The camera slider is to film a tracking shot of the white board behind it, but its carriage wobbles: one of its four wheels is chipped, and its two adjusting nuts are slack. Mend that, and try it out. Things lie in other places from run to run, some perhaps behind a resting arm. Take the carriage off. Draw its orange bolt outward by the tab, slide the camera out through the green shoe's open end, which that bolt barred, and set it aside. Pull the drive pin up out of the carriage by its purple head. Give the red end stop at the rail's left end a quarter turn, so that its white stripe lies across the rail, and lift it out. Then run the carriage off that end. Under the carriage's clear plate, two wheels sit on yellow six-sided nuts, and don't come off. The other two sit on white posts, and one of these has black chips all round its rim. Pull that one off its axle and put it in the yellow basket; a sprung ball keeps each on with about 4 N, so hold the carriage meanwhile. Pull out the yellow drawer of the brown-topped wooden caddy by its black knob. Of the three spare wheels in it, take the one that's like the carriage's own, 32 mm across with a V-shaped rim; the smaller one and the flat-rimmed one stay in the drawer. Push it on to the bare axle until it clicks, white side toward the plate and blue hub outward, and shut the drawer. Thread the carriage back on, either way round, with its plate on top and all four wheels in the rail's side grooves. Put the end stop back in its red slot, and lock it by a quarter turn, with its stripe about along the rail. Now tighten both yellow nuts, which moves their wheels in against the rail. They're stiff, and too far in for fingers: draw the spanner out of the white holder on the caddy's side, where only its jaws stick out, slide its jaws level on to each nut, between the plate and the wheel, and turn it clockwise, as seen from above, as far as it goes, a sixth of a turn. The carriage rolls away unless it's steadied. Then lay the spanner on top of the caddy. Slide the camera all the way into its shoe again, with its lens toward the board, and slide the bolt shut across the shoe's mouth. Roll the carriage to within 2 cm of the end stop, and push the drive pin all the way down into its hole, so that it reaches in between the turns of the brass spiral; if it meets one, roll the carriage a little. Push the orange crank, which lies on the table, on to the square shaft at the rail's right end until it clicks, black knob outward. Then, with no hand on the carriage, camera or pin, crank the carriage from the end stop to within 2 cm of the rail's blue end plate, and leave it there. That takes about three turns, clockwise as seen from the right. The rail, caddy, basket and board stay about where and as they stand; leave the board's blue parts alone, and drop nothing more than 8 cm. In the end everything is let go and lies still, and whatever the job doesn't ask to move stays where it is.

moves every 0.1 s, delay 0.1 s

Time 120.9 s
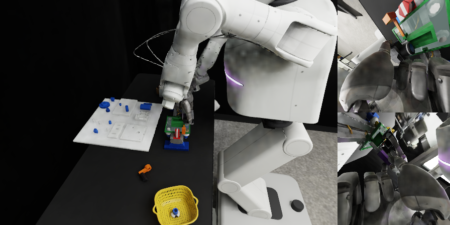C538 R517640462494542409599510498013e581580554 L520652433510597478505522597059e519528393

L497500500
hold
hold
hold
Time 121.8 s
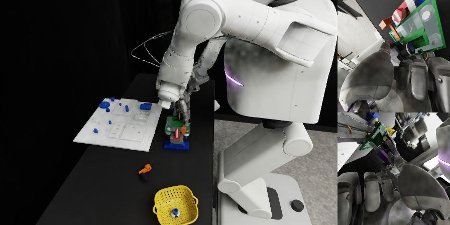C538 R517640462494542409599510498013e581580554 L516652433511597478505522597059e518529393

L491500501501500499490
L494501501
L498501500
hold
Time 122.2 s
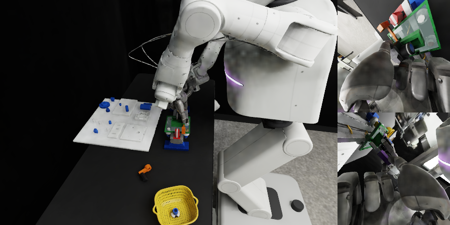C538 R517640462494542409599510498013e581580554 L514652433512597478505521598058e518531392

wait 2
L495500501
L491500501
L489500501500500501490
L488501502
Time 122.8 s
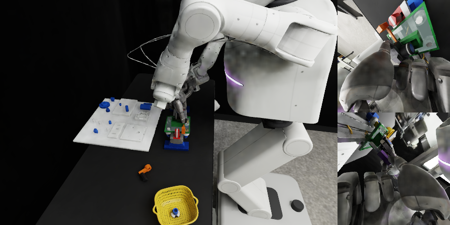C538 R517640462494542409599510498013e581580554 L512652433512597478506521598058e518531392

L490501502
L492500501
L492500501
L492501501
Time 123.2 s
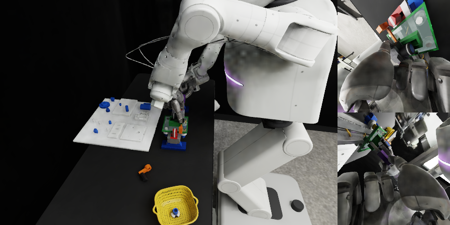C538 R517640462494542409599510498013e581580554 L510652434512597478506521598058e518532393

L494501501
L496500501
L496500500
L496500500
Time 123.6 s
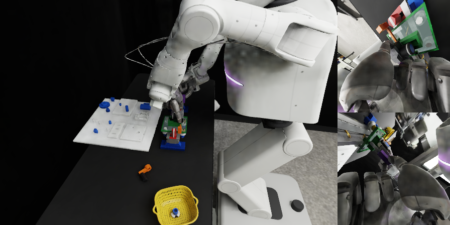C538 R517640462494542409599510498013e581580554 L509652434512597478507521598058e518533393

L496500501
L496501501
L496501500
L496500500
L496500501
L496500501
L496500500
L496501500
L496501501
L497500501500500501509
L498500500
L498500500
L497500500
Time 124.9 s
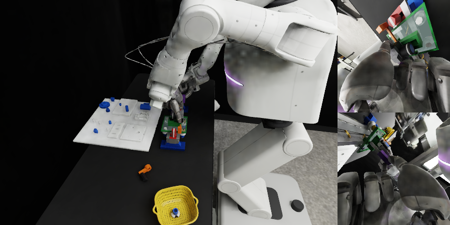C538 R517640462494542409599510498013e581580554 L509652434512597478507521598058e518533393

L497501500
L498501500
L496500501
L495500501500500501500
L494500501
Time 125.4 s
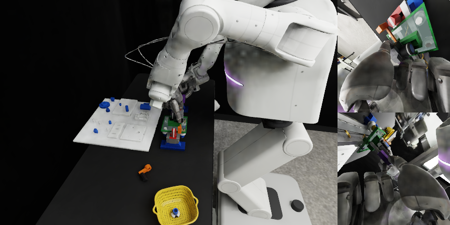C538 R517640462494542409599510498013e581580554 L509652434512597478507521597058e518533393

L494500501
L494500501
L494500501
L495500501
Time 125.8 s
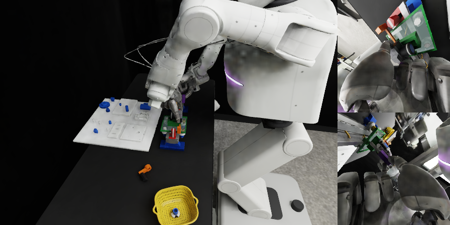C538 R517640462494542409599510498013e581580554 L507652434512597478508521597058e517533393

L496501501
L497501501
L497500501
L496500501
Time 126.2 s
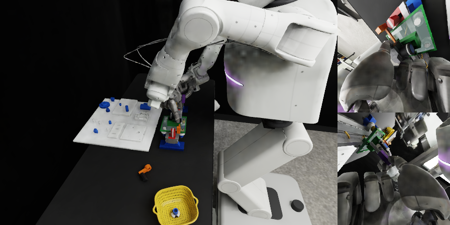C538 R517640462494542409599510498013e581580554 L507652434512597478508521597058e517534393

L496500501
L497500501
L497500501
L497500501
L497500501
L497500501
L497500501
L497500501
L497500501500499501522
L497500501500499501522
L499500500500500501509
hold
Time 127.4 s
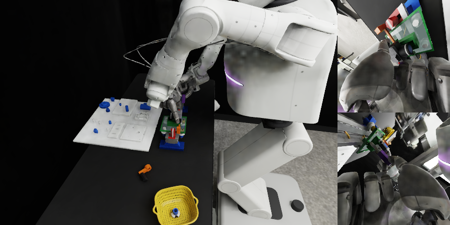C538 R517640462494542409599510498013e581580554 L506652434511597478507521598073e517533393

hold
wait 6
L500486500
L500472500500499500500
L498465499509487499500
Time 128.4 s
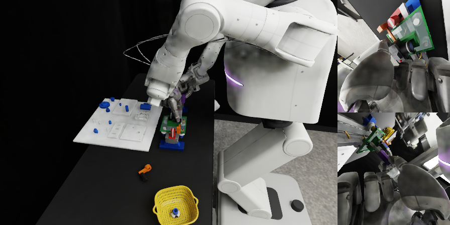C538 R517640462494542409599510498012e581580554 L506648434510597478507521598073e518530391

L498462498517475498500
L497476496517468498500
L496492496517465497500
L498504496514464496500
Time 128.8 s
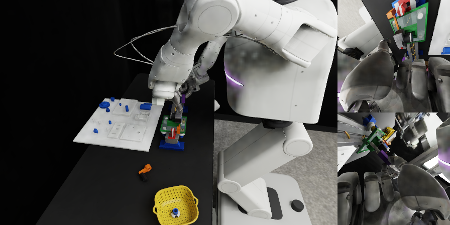C538 R517640462494542409599510498012e581580554 L506636434516598506469499595073e521523374

L498510496511463495500
R492501490501501500491e497508495 L499516496509462495500
R483501479501503500491e489512489 L499521496506461494500
R480502474499505498491 L500525499504462492500
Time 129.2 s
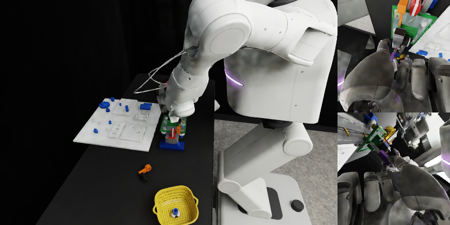C538 R513640458492543410599510496012e579583552 L504642432511594532417490556073e522532363

R478502472498508498491 L501528500502464492500
R485505478499507498491 L503526501500472493500
R492508485499505498491 L503522503499479494500e498526501
R496505493 L501511502500489497500e500516497
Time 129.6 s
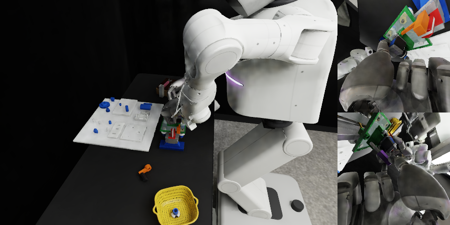C538 R506642450485542411599508487012e573587547 L504651433505593537402498518073e521541362

R500501497 L502504499
hold
hold
hold
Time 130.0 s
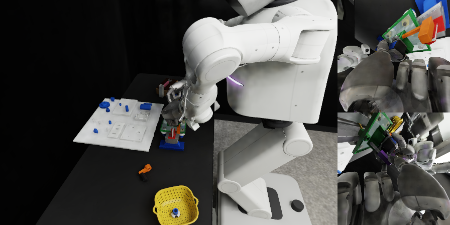C538 R506643449484542411599507485012e572588545 L504653433504593537401500512073e521545362

R500501500
R501502501499501499491
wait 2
R500502500
R500504500
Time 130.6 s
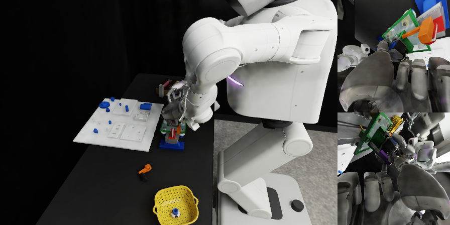C538 R506644449483541410599506484012e572589545 L504653433504593537401500512073e521545362

R500506500
R500506499e505508498
R500508499e506510497
R501512501
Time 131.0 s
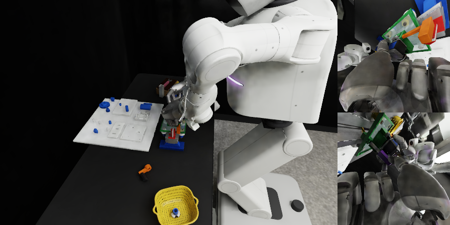C538 R506645448483540410599507484012e573591544 L504653433504593537401500512073e521545362

R501511502
R501510502
R501510502501501498491
R501510502502501498491
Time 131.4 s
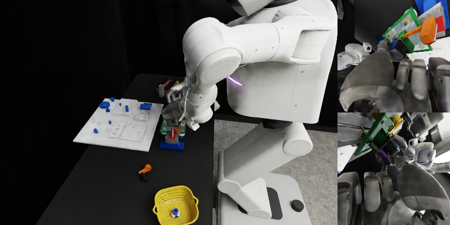C538 R505645448482539410598509485012e574592544 L505653433504593537401500512073e521545362

R501510502502501497491
R501510503501501497491
R501510503501501497491
R501510502502501497491
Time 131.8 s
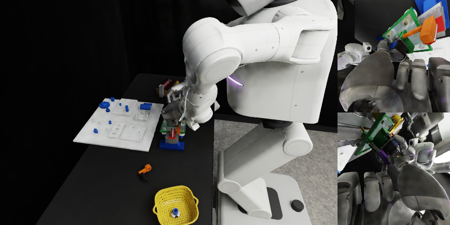C538 R505645448482539410598509484012e574592544 L505653433504593537401500512073e521545362

R501510502502501497491
R501510503501500497491
R501510503
R501510502502501497491
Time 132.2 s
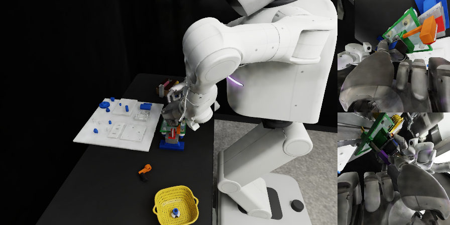C538 R505645448482539409598509485012e574592544 L505653433504593537401500512073e521545362

R502510502502501497491
R501510503502501497491
R501510503
R502510503
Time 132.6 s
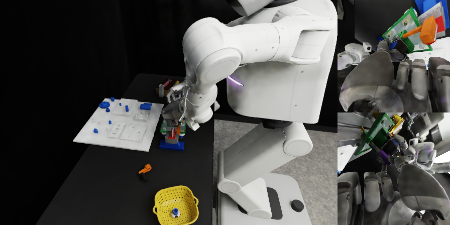C538 R505645448482539410598509484012e574592544 L505653433504593537401500512073e521545362

R501505502
R501500501
R502498501500501499491
R502496501499501501491
R501497500
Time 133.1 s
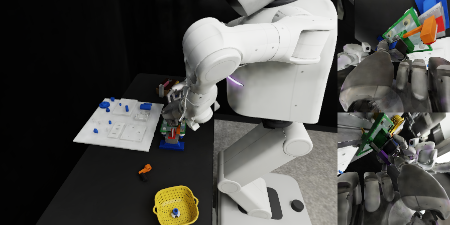C538 R506644448481540410598507483012e574591544 L505653433504593537401500512073e521545362

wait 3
R500501500
R500503500501501501491
R500504500
R501505499
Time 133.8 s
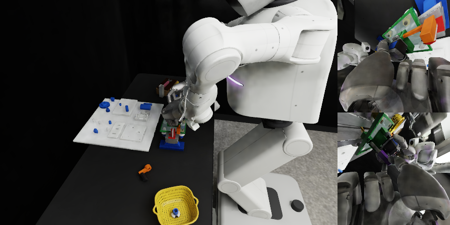C538 R506645448480540411598509482012e574592544 L505653433504593537401500512073e521545362

R501506499501501500491
R501508500e507508498
R500507501e507508499
R501507502
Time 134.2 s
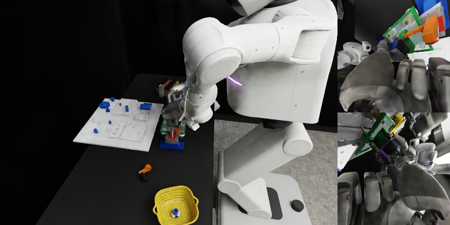C538 R506645447478539411598511481012e575593544 L505653433504593537401500512074e521545362

R501507502
R502507502
R502507502
R501507502
R501507502
R501507502
R501507502
R502507502
R502507502
R501506502
R501507502
R501502502
R501497502
R502497502
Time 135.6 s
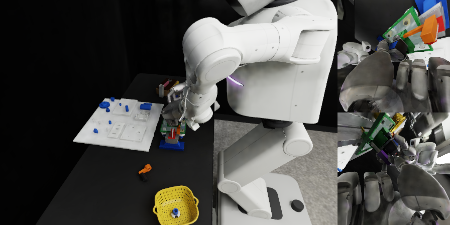C538 R506645448479540411598510481012e575593544 L505653433504593537401500512074e521545362

R502498501500501499491
hold
Re505503501
R501502501e506505500
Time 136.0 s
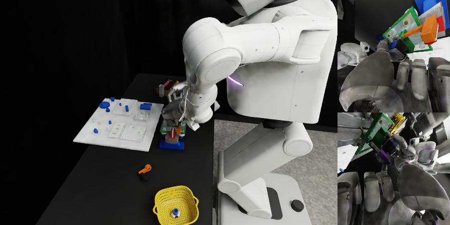C538 R506644448478541411598508480012e576593545 L505653433504593537401500512074e521545362

R501505500
R500505500
R500504500
hold
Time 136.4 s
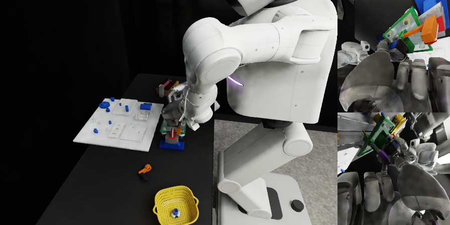C538 R506646448479541411598508480012e577594544 L505653433504593537401500512074e521545362

hold
hold
hold
hold
hold
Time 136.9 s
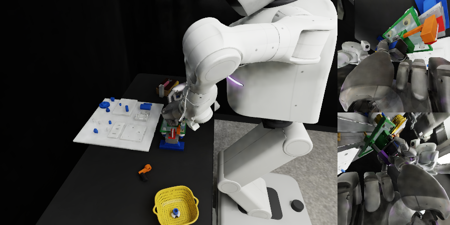C538 R506646448478541411598508480012e577595544 L505653433504593537401500512074e521545361

R500504500501501500491 L498499497501501499500
R500508500 L497498495502502499500
R500505500 L495499496
L494500499
Re506506499 L494500501
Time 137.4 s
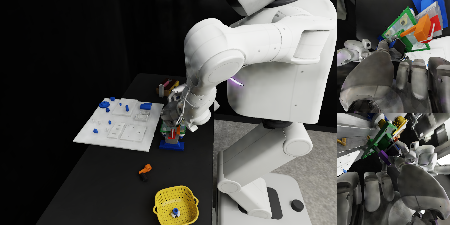C538 R506648448478542412598508479012e577595543 L503653432506592539401500514074e522545360

Re507506499 L495500501
R501502500 L495501500e503504494
L495501500e503504494
L497501499
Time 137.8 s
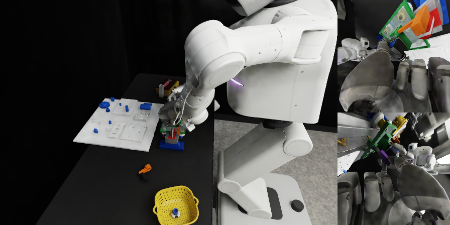C538 R507648448478542412597508479012e579596543 L500653432506592539401500514074e522545359

hold
hold
hold
hold
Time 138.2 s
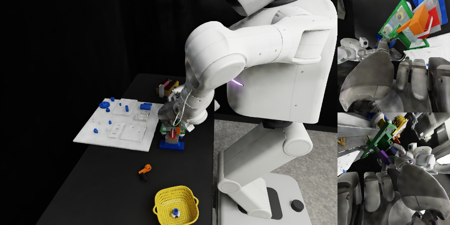C538 R506648448478541412597508479012e579597543 L500653432506592539401500514074e523545357

L502492494501500499500
L505483487502501498500
L504484473504500497493
L503487462507499496493
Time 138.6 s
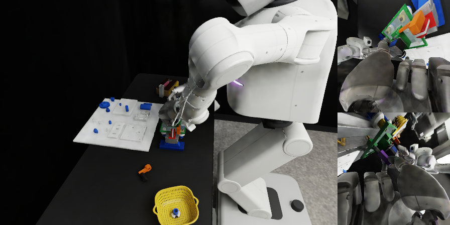C538 R507648448478542412597508479012e579597543 L502649428508591541401503515073e526543353

L503493465506499496477
L503498472505499497480
L504501477505499497475
L505503480504499497481
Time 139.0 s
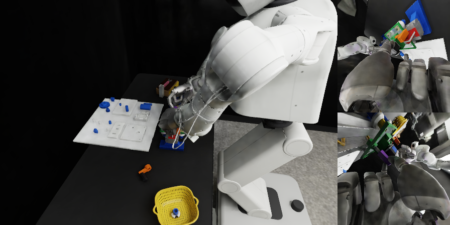C538 R507648448478542412597508479012e579597543 L503647415513586549401507514041e535541340

L505505483504500498476
L505507485504500498483
L505512493504499498489
L505517500504499498500
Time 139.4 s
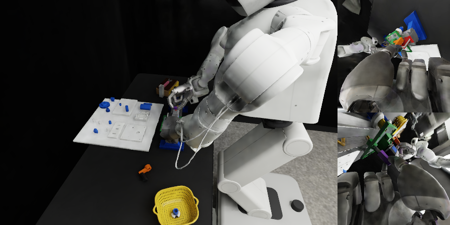C538 R507648448478542412597508479012e579597543 L505649408516582554401509514003e538544336

L505511502
L503503501
hold
hold
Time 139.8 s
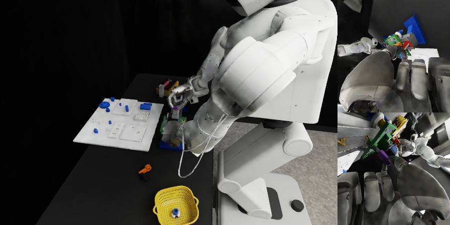C538 R507648448478542412597508479012e579597543 L507653408517581557402510514000e537547337

hold
L500499505
L501499510
L502499512
L502500513
L502500514
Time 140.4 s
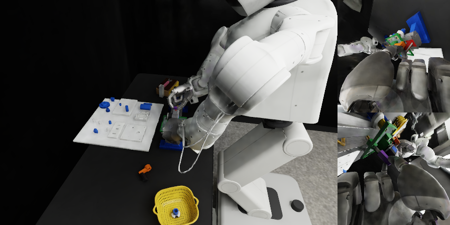C538 R507648448478542412597508479012e579597543 L507652412517581557402510514000e535547339

Re506505500 L502500514
Re507505499 L501500510
L501500506
L501500505
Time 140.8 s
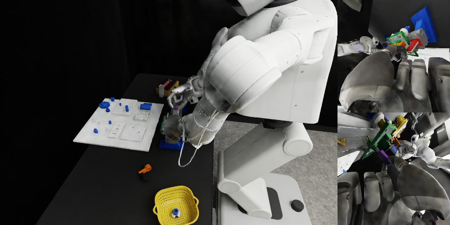C538 R507648448478542412597508479012e580598543 L508652417517581557402510514000e533548341

L501500505e502504498
L501500503e503504497
hold
R500500503500501501491 L499494489
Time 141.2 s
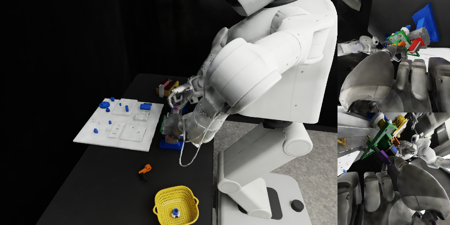C538 R506648448478542412597508479012e581598543 L508652419516581557401510514000e534548340

R501499505 L497488479
R501499506 L496492485
R500499506 L498498496
R500503504
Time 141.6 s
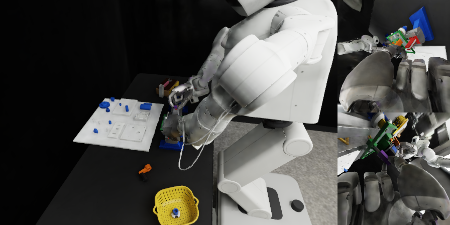C538 R507648450477541412597509478012e582598544 L507649413516581557402510514000e537546337

R500508501e506508496
R500508500e506509496
R500507500
R500505500
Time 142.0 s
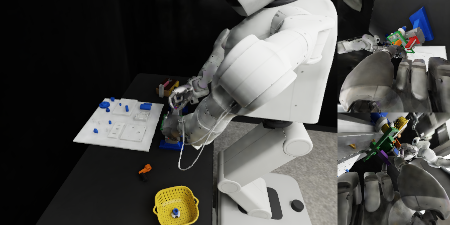C538 R507651451477541412597509478012e583600543 L507649413517581557402510514000e537546337

R500504500
R500502500
hold
hold
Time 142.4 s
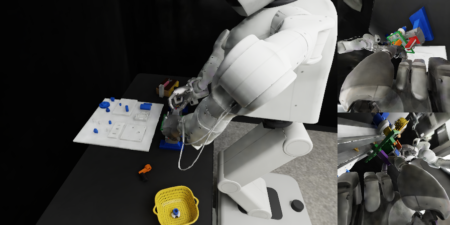C538 R507652451477541412597509479012e583601542 L507649413517581557402510514000e537546337

hold
R500501501500500501523 L495495501497509505500
R500501501500500501523 L490489502495518510500
R500500500500500500514 L481494512493525514500
L475501520492529515500
L474507526492531515500
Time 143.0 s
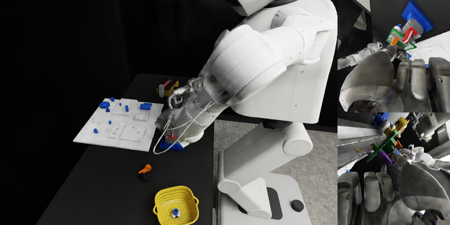C538 R507652451476541412597510478029e583600543 L499647418518589542412495548000e531543346

L474512528491532515500
R502493513502497500500 L476516530490532514500
R503487525503494500500 L477518530490532513500
R504480527513484501507 L482522528490531513500
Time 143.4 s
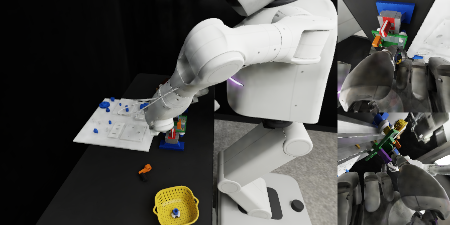C538 R508649456481543412598510483029e584595546 L488654429512597520447489584000e521547365

R506474523522473501507 L486524526490529513500
R503474520528475502511 L494522518492523509500
R504477516532478503509 L502519511494517507500
R504478515534483504507 L503510505497508504500
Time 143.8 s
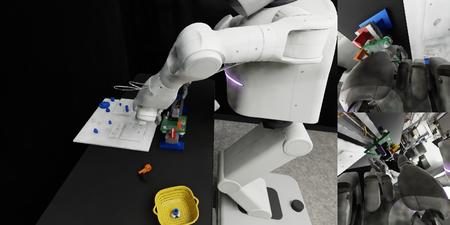C538 R511641463508571430597510521041e583583554 L484662436502600506478494597000e517552380

R504478514535488505500 L501502503
R504480512528492505500
R504482511520495505500
R502491506510498502500
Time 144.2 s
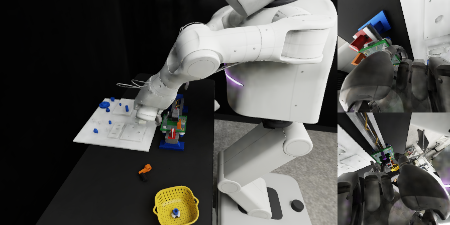C538 R513632469511595471592501540046e579572556 L484664437500600505482496598000e517553383

R500497502
hold
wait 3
L505500499
L510500499501499500500
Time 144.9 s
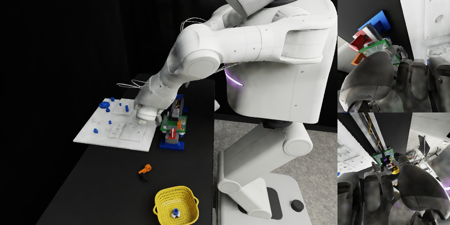C538 R513630470511597477591500541046e579570557 L486664437500600505482495598000e517553382

L510500497501498500500
L509500496500497500500
L511501495499497500500
L513501495499497500500
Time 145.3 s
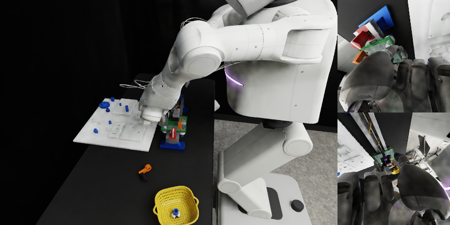C538 R513630470511597477591500541046e579570557 L488663437499600506478494597000e517550381

L514501495499497499500
L514502495499497499500
L514502495499497499500
L515502495499497499500
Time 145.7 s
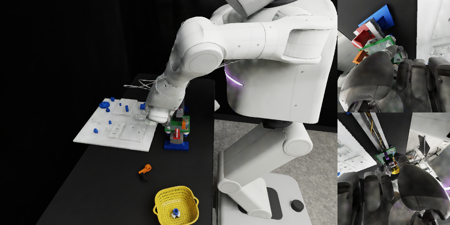C538 R513630470511597477591500541046e579570557 L493663436499600506471493596000e517548378

L515502495499498499500
L515502495499498499500
L510502496
L505502497
